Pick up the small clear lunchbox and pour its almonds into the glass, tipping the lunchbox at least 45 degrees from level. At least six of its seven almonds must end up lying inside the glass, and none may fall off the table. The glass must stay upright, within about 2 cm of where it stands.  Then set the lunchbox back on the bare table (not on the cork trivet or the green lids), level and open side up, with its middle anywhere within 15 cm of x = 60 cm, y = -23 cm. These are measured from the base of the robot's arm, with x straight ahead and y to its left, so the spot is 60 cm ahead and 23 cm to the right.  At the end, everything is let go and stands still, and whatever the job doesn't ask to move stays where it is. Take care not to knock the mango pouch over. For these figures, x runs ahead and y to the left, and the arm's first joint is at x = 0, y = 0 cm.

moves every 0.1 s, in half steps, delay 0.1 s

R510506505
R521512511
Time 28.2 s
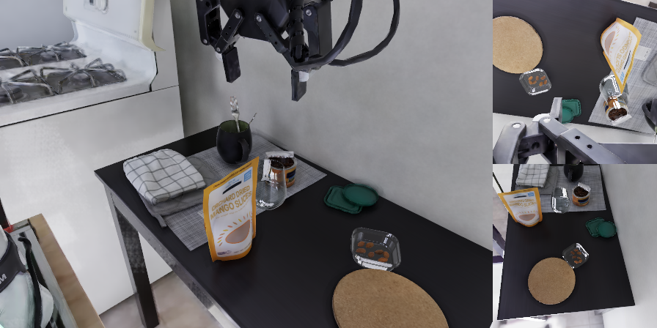C533 R508535344512597521419497558088e389460291

R549532527
R578550540
R608574552500500500495
R629592555501500502495
R643604552498498501482
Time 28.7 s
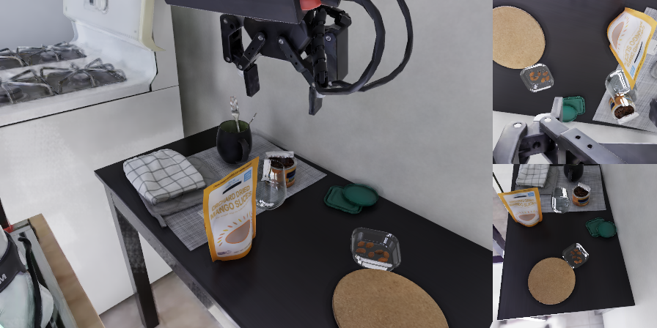C533 R518544350513597523419497559083e399456297

R651612545497498502486
R653618537497498499471
R652620532497496499480
R648622528502490499468
R645622525506484499475
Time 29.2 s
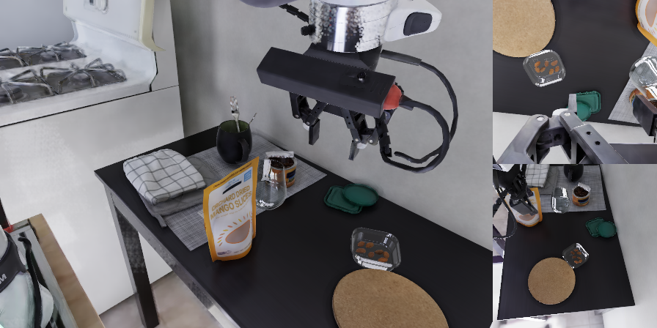C533 R539565358510596526419493558052e427454318

R643624521514478496477
R641628518519474496486
R632632514525468499495
R626634515529466501500
R618628518529466501500
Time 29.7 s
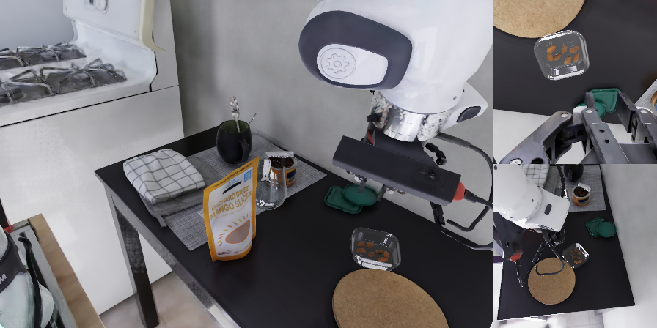C533 R559588361506592539412486545029e453466339

R610622520529470501500
R594602520523476500500
R579584523518482499500
R561556519512488497500
R546532519510492497500
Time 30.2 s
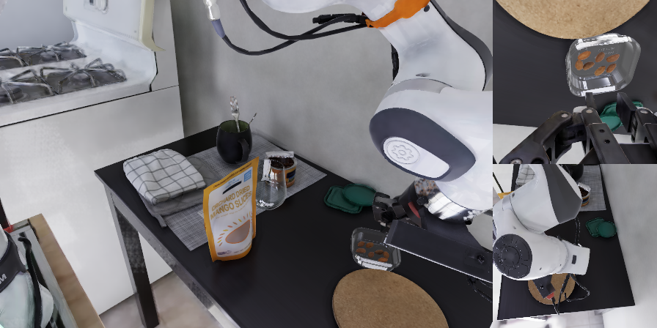C533 R573610362498587549407480531029e474485342

R532510518510494497500
R523496514508496498500
R517490513508496498500
R513488511508496498500
R512490509508498498500
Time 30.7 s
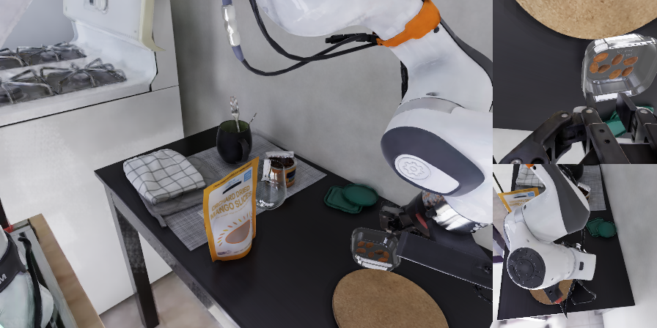C533 R575611363498587550407481530029e477489342

R510492508506498499500
R508494505
R507496503
R504498502
hold
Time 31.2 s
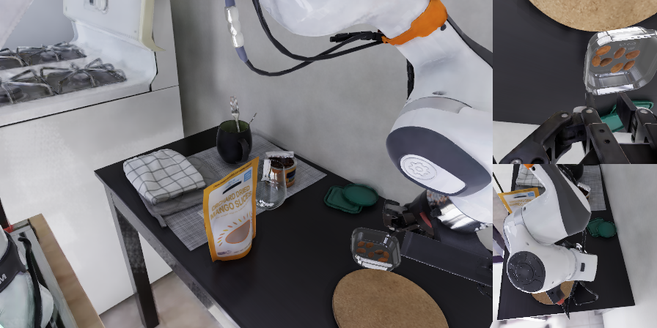C533 R576610364498585552406481529029e478490341

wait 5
R501510502
R504520502500498500500
R507542503500496500500
R512562504500494500500
R513566502
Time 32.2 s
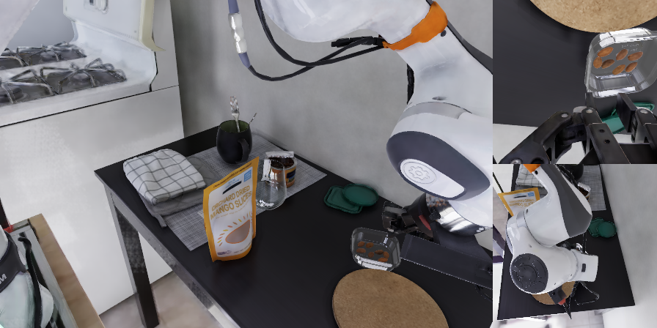C533 R576614364497585553406480527029e479492341

R512564500
R512546500
R513528499
R513514499
R512506500
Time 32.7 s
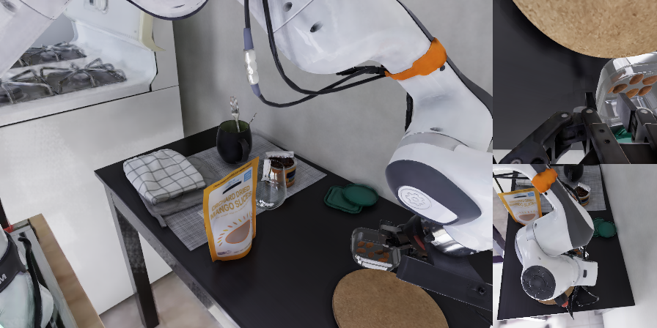C533 R576623365495585553406479525029e482498341

R509504499
R508504498
R508506498
R508506498
R506506499498500497471
R506504499498500497471
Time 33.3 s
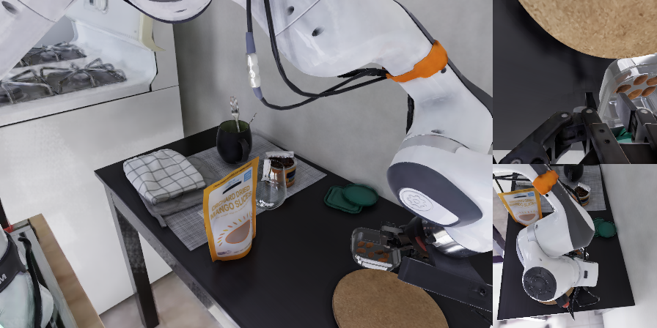C533 R577623365495585553406479525026e483499341

R506502499498500497474
R503500498499502498483
R503486498499502498492
R501474497
R497436502499500498500
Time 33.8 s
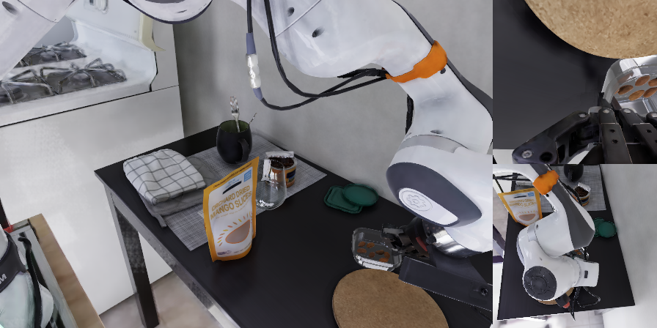C533 R578623365497585553405481525003e482497341

R491400505497498499500
R474362518492488495496
R451340527484478493496
R418342547479470492496
R393354559476464491496
